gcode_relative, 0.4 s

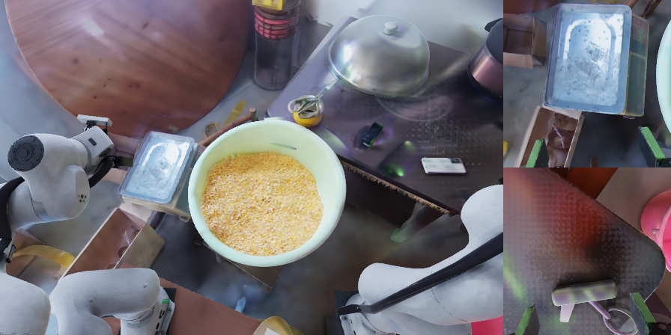R 332 -821 637, 0 1 -100, -98 -18 0, 88. L 353 443 802, 49 3 -87, 2 -100 -2, 87. Camera -92 -3 1528, 52 3 -85, 4 -100 -1

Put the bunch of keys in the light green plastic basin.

T1 G91 G1 X-0.2 Y-0.4 Z-13.4
